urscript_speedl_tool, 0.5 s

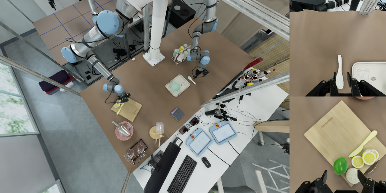R -244 1118 330, 0 100 -1, -95 0 -32, 88. L 672 1121 617, 12 98 -14, -78 1 -62, 37. Camera 1222, 0 95 30, 100 0 0

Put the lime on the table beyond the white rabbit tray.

speedl(in_tool([-0.002, -0.003, 0.047, 0.00, 0.00, 0.00]), a=5) # right
rq_move(0) # right
speedl(in_tool([0.000, -0.001, -0.001, 0.00, 0.00, 0.00]), a=5) # left
rq_move(149) # left
